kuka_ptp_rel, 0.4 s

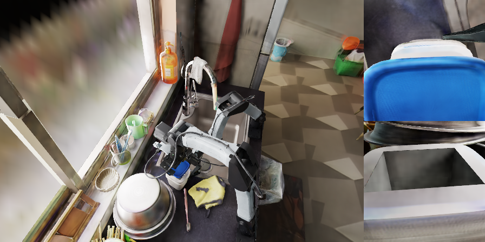R joints 47 136 58 72 -22 -2, 327 143 51, 35 93 -10, 94 -35 0, 89. L joints -20 107 98 -76 0 -1, 347 175 155, 9 -2 -100, -33 -94 -1, 96. Camera 184 642 982, 19 -65 -74, -96 -28 0

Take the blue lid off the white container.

R: PTP_REL {A1 -0.11, A2 -0.02, A3 -0.05, A4 0.02, A5 -0.11, A6 -0.01}
R: GRIP(48.9)
L: PTP_REL {A1 0.01, A2 0.06, A3 0.09, A4 -0.14, A5 -0.04, A6 0.01}
L: GRIP(54.8)
